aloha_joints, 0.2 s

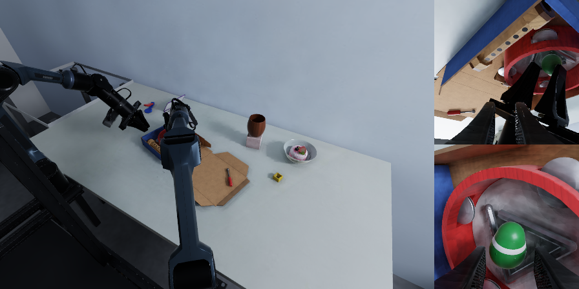R joints 40 145 -123 19 49 55, 417 125 35, 18 45 -87, -34 -80 -49, 37. L joints -5 91 -53 -46 45 -91, 328 174 128, 26 -53 -81, 89 45 0, 16. Camera -109 -429 657, 63 39 -67, 52 -85 0
[-0.088, 1.585, -0.929, -0.796, 0.790, -1.589, 0.16, 0.696, 2.528, -2.145, 0.327, 0.850, 0.957, 0.37]

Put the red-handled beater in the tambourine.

[-0.088, 1.585, -0.929, -0.796, 0.790, -1.589, 0.16, 0.685, 2.486, -2.228, 0.283, 0.966, 0.986, 0.37]
